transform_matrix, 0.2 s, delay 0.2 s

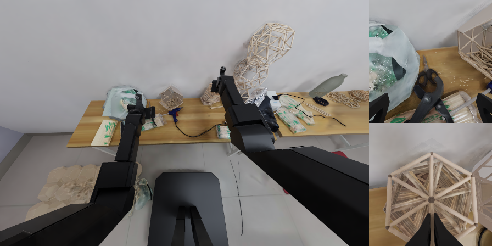R 763 -195 167, 57 -6 -82, -12 -99 -1, 4. L 617 268 157, 85 7 -51, 1 -99 -13, 99. Base. Camera 217 24 659, 50 0 -87, 0 -100 0
right matrix: 0.814 -0.117 0.569 0.763 -0.104 -0.993 -0.056 -0.195 0.572 -0.014 -0.820 0.167; gripper: 0.004
left matrix: 0.519 0.005 0.855 0.617 -0.106 -0.992 0.071 0.268 0.848 -0.127 -0.514 0.157; gripper: 0.099
base: 0.000 0.000 0.000

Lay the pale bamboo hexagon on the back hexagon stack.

right matrix: 0.816 -0.111 0.568 0.762 -0.092 -0.994 -0.062 -0.194 0.571 -0.001 -0.821 0.165; gripper: 0.000
